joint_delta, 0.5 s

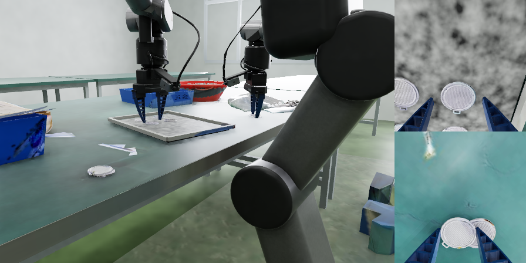R joints -37 -77 74 -120 134 -60 114, 223 -301 14, 4 -5 -100, 69 -72 7, 41. L joints -77 21 -84 -63 -103 -67 36, 406 27 29, 0 0 -100, 13 99 0, 55. Camera -237 657 191, 58 -78 -23, -80 -60 0

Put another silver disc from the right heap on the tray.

R478461485439471469505494 L482531510447508474470501
